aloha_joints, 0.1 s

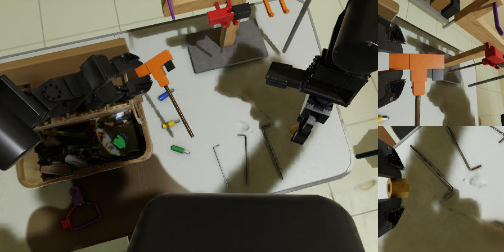R joints -118 -56 141 -119 -97 63 5, 249 -297 41, -26 4 -96, 76 -61 -23, 31. L joints -61 64 -75 -121 44 27 -18, 461 70 142, 38 -70 -60, -93 -28 -25, 26. Camera 156 24 780, 23 -5 -97, -23 -97 0
[-1.067, 1.125, -1.307, -2.111, 0.777, 0.467, -0.311, 0.31, -2.067, -0.985, 2.464, -2.071, -1.694, 1.097, 0.081, 0.37]

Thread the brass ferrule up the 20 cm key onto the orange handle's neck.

[-1.030, 1.192, -1.287, -2.157, 0.810, 0.408, -0.230, 0.00, -2.083, -1.043, 2.458, -2.081, -1.656, 1.061, 0.142, 0.00]
